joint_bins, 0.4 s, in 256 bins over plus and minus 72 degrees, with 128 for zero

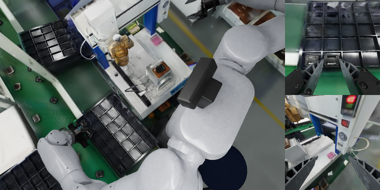R joints -6 33 -26 -92 62 -10 50, 248 -506 233, 71 38 -59, 47 -88 0, 82. L joints 49 -45 -25 -58 3 -16 -67, 383 257 -3, -12 -39 -91, -96 29 0, 41. Camera 97 167 1010, 14 -23 -96, -85 -52 0

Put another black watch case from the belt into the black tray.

128 128 128 128 128 128 128 254 128 126 129 131 129 126 129 103
